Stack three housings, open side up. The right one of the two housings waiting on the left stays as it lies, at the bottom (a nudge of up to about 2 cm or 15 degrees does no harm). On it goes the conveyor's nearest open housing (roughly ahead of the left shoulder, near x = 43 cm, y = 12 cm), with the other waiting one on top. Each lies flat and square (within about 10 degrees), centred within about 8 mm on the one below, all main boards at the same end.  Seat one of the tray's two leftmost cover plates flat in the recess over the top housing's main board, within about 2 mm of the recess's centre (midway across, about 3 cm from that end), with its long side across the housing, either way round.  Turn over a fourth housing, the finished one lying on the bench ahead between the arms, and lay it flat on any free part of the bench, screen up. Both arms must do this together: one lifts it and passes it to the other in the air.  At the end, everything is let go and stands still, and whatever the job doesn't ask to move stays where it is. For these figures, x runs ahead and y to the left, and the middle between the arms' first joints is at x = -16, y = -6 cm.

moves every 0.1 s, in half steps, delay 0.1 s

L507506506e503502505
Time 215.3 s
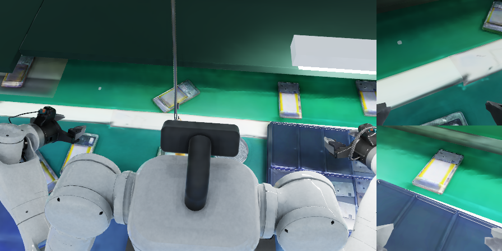C556 R614730394476557579595498530080e584718285 L411736412537560571588502453079e425721300

L523520523500502494500e509508519
L549538547497504487500e519516538
L578556571496508484500e525520559
L613562589496512484500e534522574
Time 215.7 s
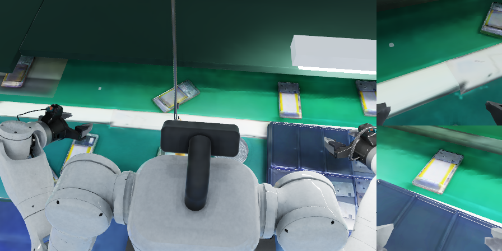C556 R614730394476557579595498530080e584718285 L417741418541559570587497451079e427722306

L645562600496516484500e541520586
L672556605495522486500e546514598
L690544602496528493500e548506604
L700530596498530499500e548496606
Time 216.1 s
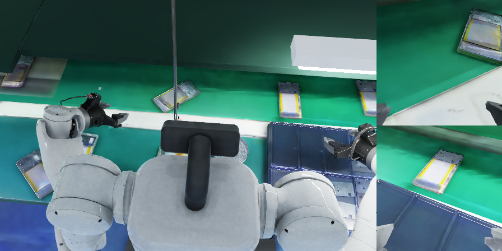C556 R614730394476557579595498530080e584718285 L446753438553557562580489442079e435725322

L697516583500532506500e547488602
L683508567501532513500e544480595
L660500552502528515500e539476583
L628496539504524516500e533476567
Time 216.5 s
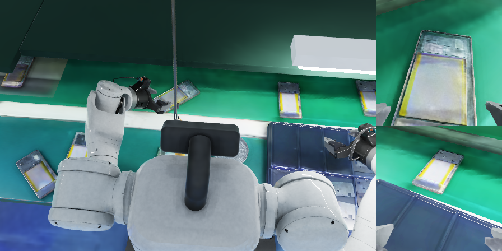C556 R614730394476557579595498530080e584718285 L483756454561561550567493426079e444723341

L595496526505518514500e526480549
L554498515504510507500e515486529
L521502506e505494512
L504504501
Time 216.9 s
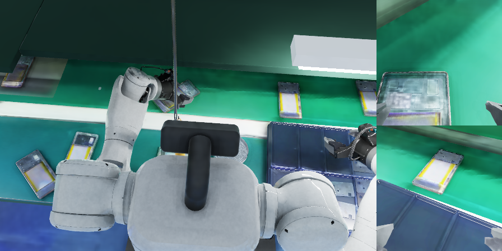C556 R614730394476557579595498530080e584718285 L499755458562564546559500420079e448720350

hold
hold
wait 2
L508510500500500500460
L515518500500500500460
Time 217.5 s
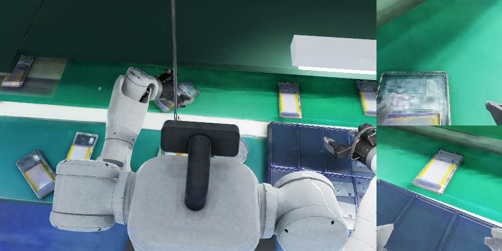C556 R614730394476557579595498530080e584718285 L500755459562564546559500420072e449720350

L513514497498500499460
L511512497498500501468
L511512499499500502480
L513512499500500500492
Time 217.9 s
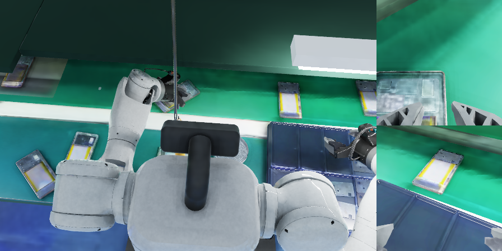C556 R614730394476557579595498530080e584718285 L502758459561564546560500420019e450720350

L506508500
L504508499
L506508500
L509510498
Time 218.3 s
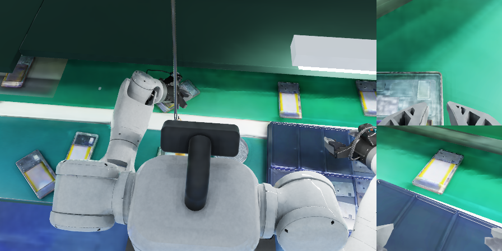C556 R614730394476557579595498530080e584718285 L503759459561564546560500420015e451720350

L509508498
L507510498
L504506499
L502504499
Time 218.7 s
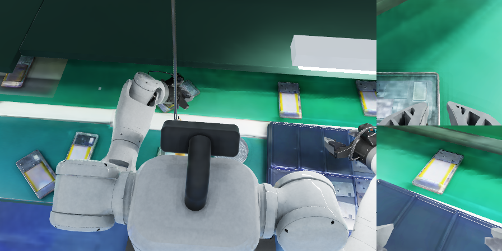C556 R614730394476557579595498530080e584718285 L504761459561564546560500420015e452720350

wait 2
L502504499
L501506498
L501508498
L500508500
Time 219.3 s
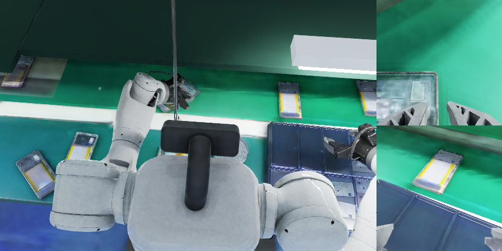C556 R614730394476557579595498530080e584718285 L505761459561564546560500420015e452720350

L501508498
L501506498
L500506500
L500508500
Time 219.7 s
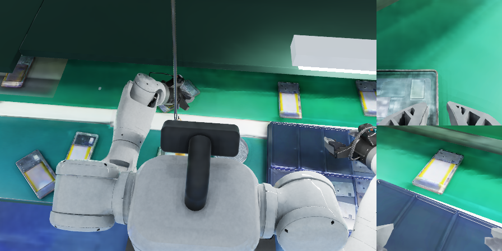C556 R614730394476557579595498530080e584718285 L505762459561564546560501420015e452720350

L498508499
L499506498
L500500500
hold
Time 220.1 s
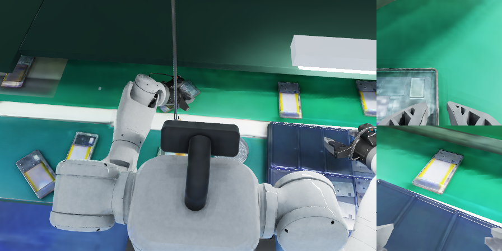C556 R614730394476557579595498530080e584718285 L505763459561564546559501420015e452720350

hold
hold
L500502500500500500486
L500500500500500500486
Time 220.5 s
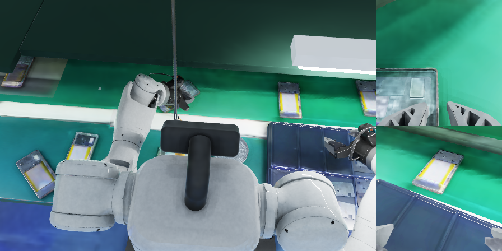C556 R614730394476557579595498530080e584718285 L505763459561564546560501420010e452720350

L501502498500500500495
hold
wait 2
L495470496
L491440494
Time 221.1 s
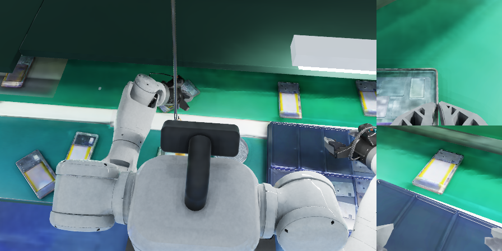C556 R614730394476557579595498530080e584718285 L505763458561565545560500420001e452720350

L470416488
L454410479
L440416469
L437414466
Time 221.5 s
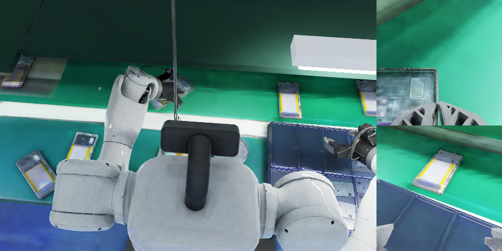C556 R614730394476557579595498530080e584718285 L498750454561565545560499420001e446721348

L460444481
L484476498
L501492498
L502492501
